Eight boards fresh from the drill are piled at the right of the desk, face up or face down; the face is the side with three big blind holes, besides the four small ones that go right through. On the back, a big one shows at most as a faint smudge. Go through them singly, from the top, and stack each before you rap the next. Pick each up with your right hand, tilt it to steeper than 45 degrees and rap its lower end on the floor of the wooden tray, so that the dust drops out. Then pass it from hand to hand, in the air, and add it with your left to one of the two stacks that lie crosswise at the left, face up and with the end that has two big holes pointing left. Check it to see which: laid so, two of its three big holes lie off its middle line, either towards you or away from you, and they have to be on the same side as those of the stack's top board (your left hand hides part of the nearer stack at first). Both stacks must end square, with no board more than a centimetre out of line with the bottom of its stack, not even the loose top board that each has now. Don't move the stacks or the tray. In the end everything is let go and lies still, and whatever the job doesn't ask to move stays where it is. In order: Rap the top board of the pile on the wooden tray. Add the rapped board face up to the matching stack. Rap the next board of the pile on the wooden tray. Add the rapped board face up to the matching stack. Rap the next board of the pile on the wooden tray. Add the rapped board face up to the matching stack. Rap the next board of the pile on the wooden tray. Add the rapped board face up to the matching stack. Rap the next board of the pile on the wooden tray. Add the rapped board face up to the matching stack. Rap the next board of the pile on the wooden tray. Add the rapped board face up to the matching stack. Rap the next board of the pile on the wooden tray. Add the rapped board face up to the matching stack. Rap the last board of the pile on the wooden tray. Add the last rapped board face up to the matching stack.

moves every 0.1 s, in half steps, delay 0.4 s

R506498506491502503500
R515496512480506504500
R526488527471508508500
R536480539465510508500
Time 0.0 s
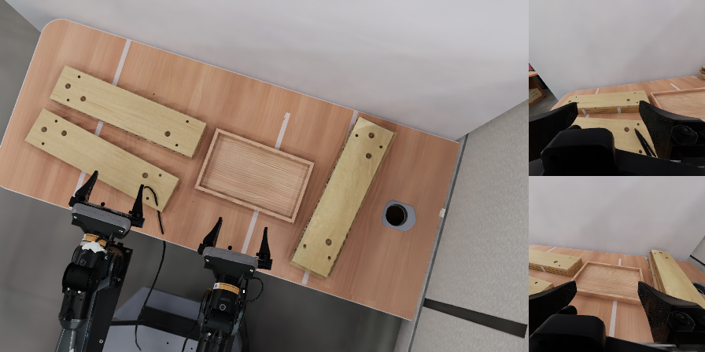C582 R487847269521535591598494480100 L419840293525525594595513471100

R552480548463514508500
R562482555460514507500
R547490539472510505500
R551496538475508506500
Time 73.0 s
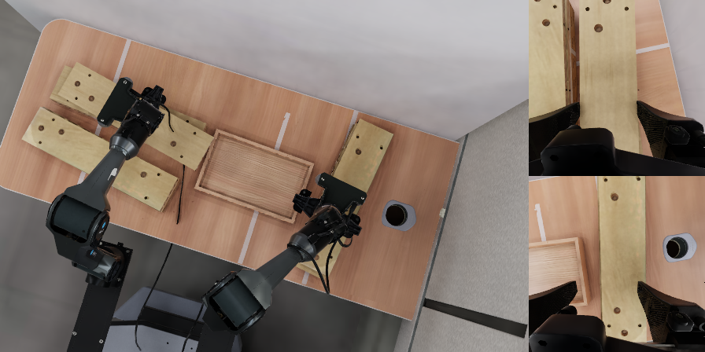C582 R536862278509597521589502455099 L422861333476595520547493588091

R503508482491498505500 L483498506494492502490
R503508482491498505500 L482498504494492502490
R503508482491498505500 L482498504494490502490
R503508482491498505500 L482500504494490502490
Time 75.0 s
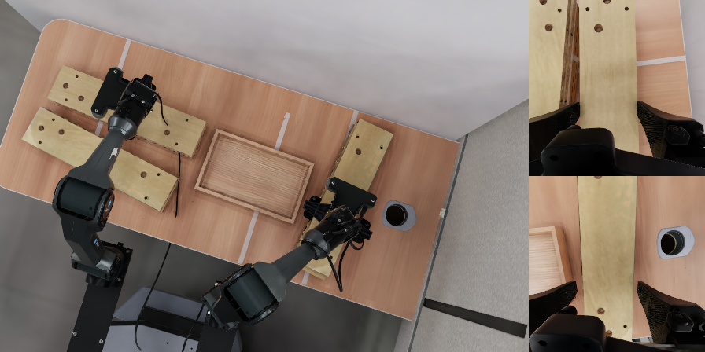C582 R541866274506599513591500458099 L417865337473596510537501593091

R501512502501500502500 L496512514504504507490
R501518502 L496516512504504505490
R501524502 L497522511502504506490
R501528504 L500526506
R501528504 L501530502
R501522504 L501530502
R501516504 L500530500
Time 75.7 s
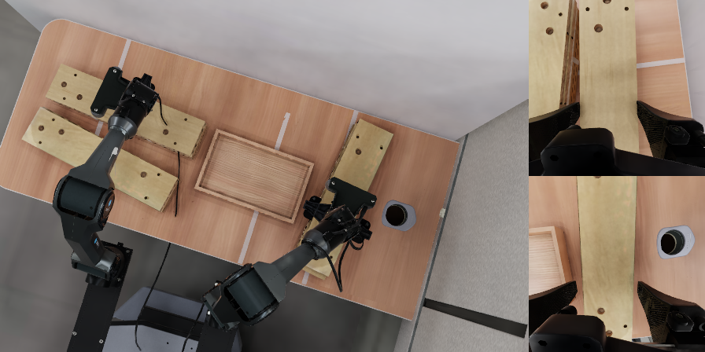C582 R541867274506599513590500457099 L416865338471595511537501593091

R502512506 L502524499
R502510506 L501520497
R501508504 L499518498
R501506504 L499518498
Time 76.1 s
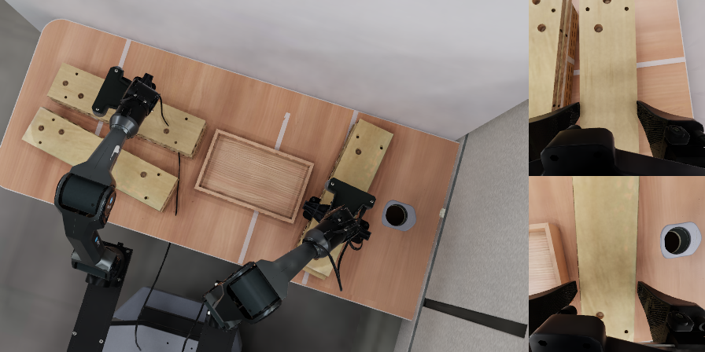C582 R540869274506599512590500457099 L416867339471595512538500593091

R501504502502500499460 L499516496499502503514
R501504502502500499460 L499516496499502503509
R500502500500500500460 L499516496499502503508
R500502500500500500460 L501512497
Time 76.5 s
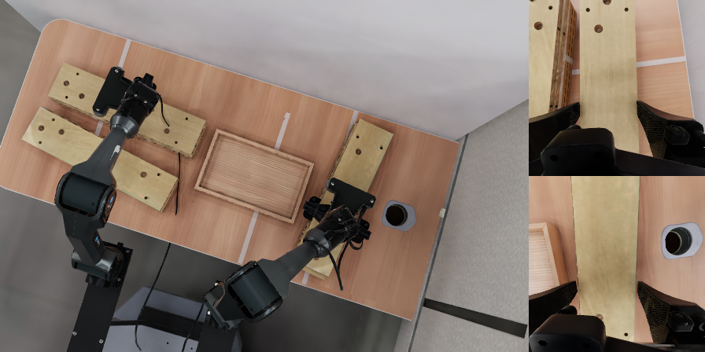C582 R541870274506599512591500458099 L416868339471595512538500593091

R500494500500500500460 L503500497
R500486500 L503488497
R500462500 L502462499
R500438500 L499440498
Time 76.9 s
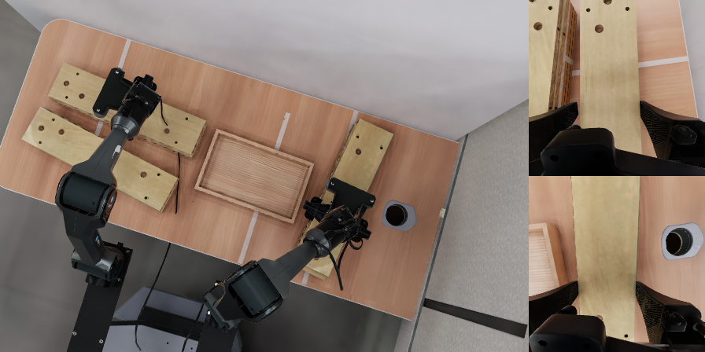C582 R541870274506599513591500458091 L415869339470594512538500592099

R501442502 L502444499
R505454503 L504462499
R508470504 L504480499
R508476504 L504486499
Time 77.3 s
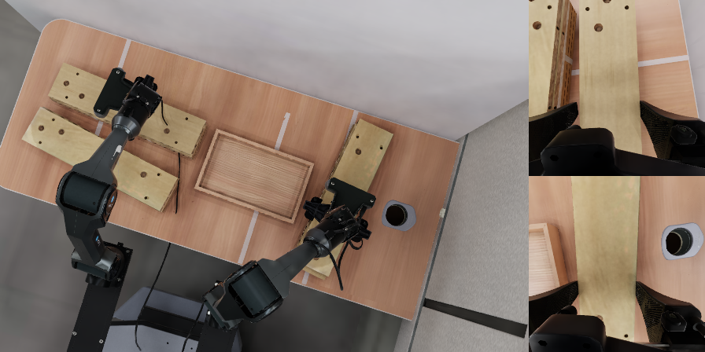C582 R540870274505599512591501458091 L415868339469594512539501592099

R508476504 L504486499
R508476504 L504486499
R505480503 L504488499
R503488501 L503492501
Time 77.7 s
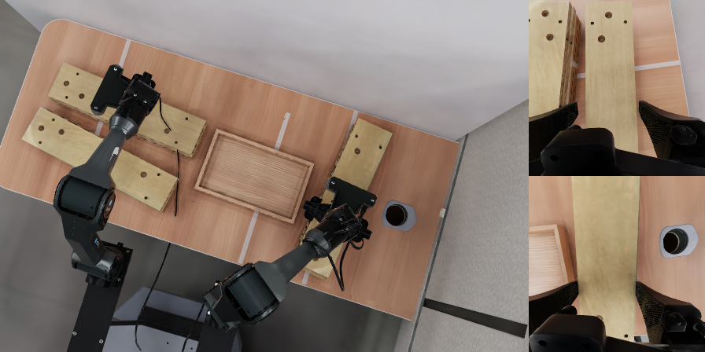C582 R540866274504599512591501458091 L415864339469594512539501592099

R502494499
hold
hold
hold
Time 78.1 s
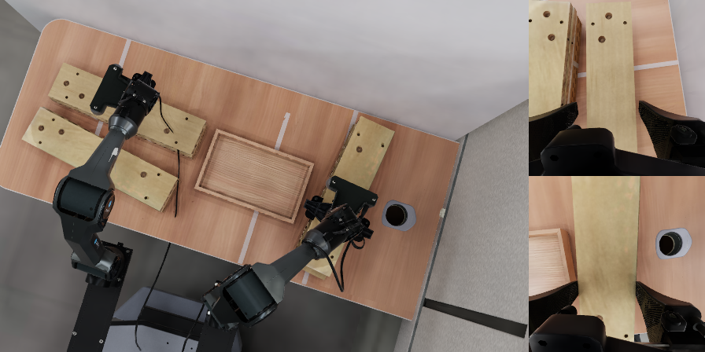C582 R540863274505599513591501458091 L416862339470594512539500592099

hold
R489486497509500497490 L506494500502508499500
R475472496519500494490 L515488501504514501500
R460458499530500490490 L528478501506524500500
R453452503538500487490 L538474500507532502500
R447450518546500485490 L544468498508538504500
